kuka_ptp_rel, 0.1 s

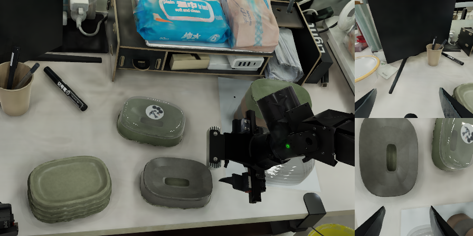R joints 23 89 54 -27 -10 -60, 321 -132 72, 33 33 -88, 94 -12 31, 59. L joints 1 2 1 -5 -6 2, 244 328 142, 98 13 -13, 12 -99 -4, 88. Camera -105 192 772, 59 -27 -76, -17 -96 21

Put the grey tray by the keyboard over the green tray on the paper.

R: PTP_REL {A1 1.47, A2 0.52, A3 0.21, A4 0.42, A5 1.27, A6 0.69}
R: GRIP(56.7)
